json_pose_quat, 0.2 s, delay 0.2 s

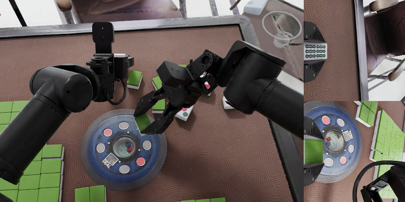R 491 30 43, -22 66 -71, 95 31 -1, 49. L 707 90 45, 70 -6 -71, -9 -100 0, 35. Camera 161 28 752, 49 -3 -87, -7 -100 0
{"right": {"position": [0.491, 0.030, 0.043], "rotation": [0.308, -0.543, -0.750, -0.219], "gripper": 0.049}, "left": {"position": [0.707, 0.090, 0.045], "rotation": [0.017, 0.924, -0.043, 0.380], "gripper": 0.035}}

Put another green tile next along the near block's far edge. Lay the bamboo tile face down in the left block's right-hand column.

{"right": {"position": [0.495, 0.032, 0.069], "rotation": [0.307, -0.540, -0.751, -0.225], "gripper": 0.005}, "left": {"position": [0.710, 0.088, 0.071], "rotation": [0.020, 0.922, -0.043, 0.385], "gripper": 0.000}}
